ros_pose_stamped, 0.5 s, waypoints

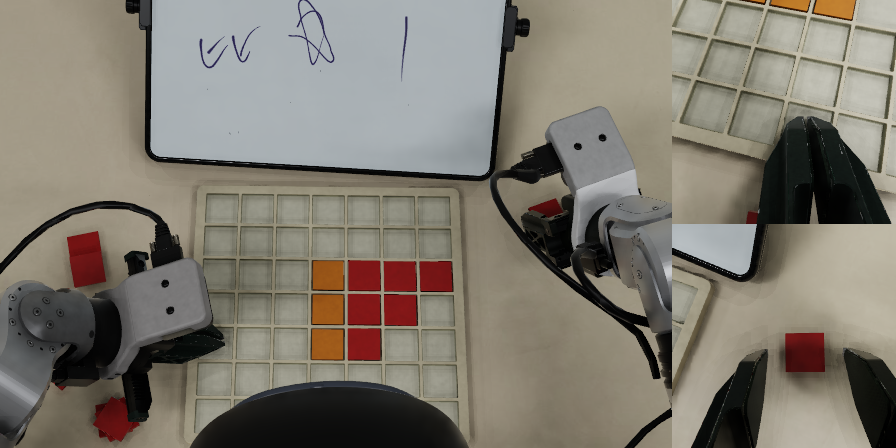R 355 -204 21, 53 20 -82, 33 -95 -2, 46. L 260 79 14, 14 -70 -70, -98 -18 -1, 2. Camera -4 7 864, 39 -3 -92, -4 -100 2
right_pose: {position: {x: 0.3553, y: -0.2040, z: 0.0210}, orientation: {x: -0.942, y: -0.155, z: -0.293, w: 0.057}}
right_gripper: {position: 0.0457}
left_pose: {position: {x: 0.2604, y: 0.0788, z: 0.0143}, orientation: {x: 0.709, y: -0.590, z: 0.299, w: 0.243}}
left_gripper: {position: 0.0022}

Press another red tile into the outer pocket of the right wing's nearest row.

right_pose: {position: {x: 0.3545, y: -0.2044, z: 0.0134}, orientation: {x: -0.943, y: -0.153, z: -0.292, w: 0.051}}
right_gripper: {position: 0.0385}
left_pose: {position: {x: 0.2574, y: 0.0788, z: 0.0113}, orientation: {x: 0.713, y: -0.589, z: 0.291, w: 0.248}}
left_gripper: {position: 0.0023}
